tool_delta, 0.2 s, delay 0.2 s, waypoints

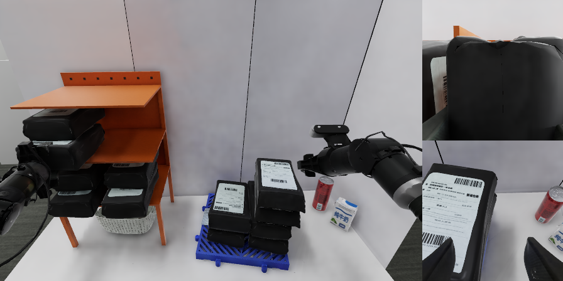R 278 329 490, -1 63 78, 100 -1 2, 55. L -422 289 482, -19 5 98, -1 -100 5, 62. Camera 683, 0 45 89, 100 1 0

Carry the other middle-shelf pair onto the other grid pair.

R500499500500500501499 L497509497497499499460
